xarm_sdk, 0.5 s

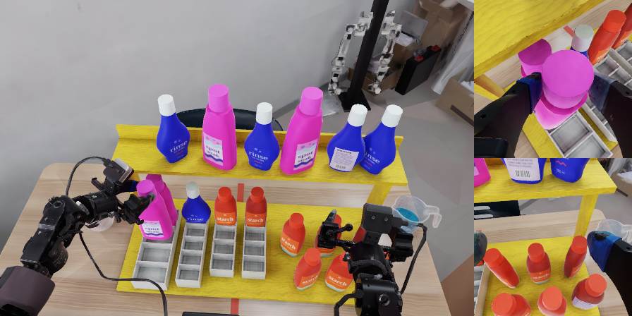R 318 -247 314, 95 -10 -30, -11 -99 0, 90. L 397 213 258, 68 -54 -51, -62 -78 0, 40. Camera -79 -25 940, 65 4 -76, 5 -100 0
right.set_servo_cartesian([317.5, -247.5, 314.1, 179.9, -72.3, -6.1])
right.set_gripper_position(850)
left.set_servo_cartesian([397.2, 212.6, 258.0, -180.0, -59.6, -38.4])
left.set_gripper_position(376)

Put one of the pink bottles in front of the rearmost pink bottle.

right.set_servo_cartesian([317.6, -247.5, 314.2, 180.0, -72.4, -6.2])
left.set_servo_cartesian([396.5, 211.4, 229.4, -180.4, -59.3, -37.9])
left.set_gripper_position(0)
